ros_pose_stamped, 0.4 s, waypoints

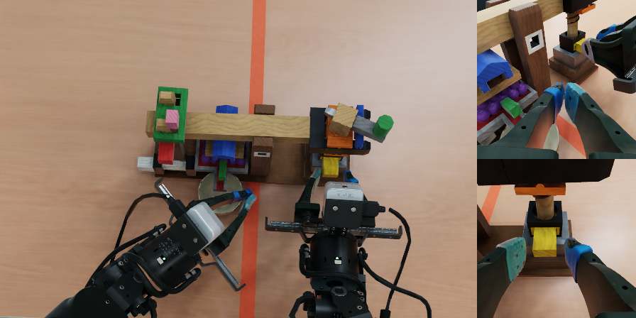R 277 -111 69, 94 -3 -34, -4 -100 0, 31. L 243 0 81, 65 -75 -15, -76 -64 -10, 0. Camera 44 4 914, 29 1 -96, 3 -100 0
right_pose: {position: {x: 0.2772, y: -0.1107, z: 0.0686}, orientation: {x: 0.817, y: -0.015, z: 0.577, w: 0.010}}
right_gripper: {position: 0.0305}
left_pose: {position: {x: 0.2427, y: -0.0004, z: 0.0805}, orientation: {x: 0.674, y: -0.350, z: 0.605, w: 0.239}}
left_gripper: {position: 0.0000}

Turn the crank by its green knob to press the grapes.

right_pose: {position: {x: 0.2775, y: -0.1599, z: 0.2071}, orientation: {x: 0.807, y: 0.137, z: 0.566, w: -0.099}}
right_gripper: {position: 0.0400}
left_pose: {position: {x: 0.2430, y: -0.0001, z: 0.0804}, orientation: {x: 0.675, y: -0.349, z: 0.605, w: 0.239}}
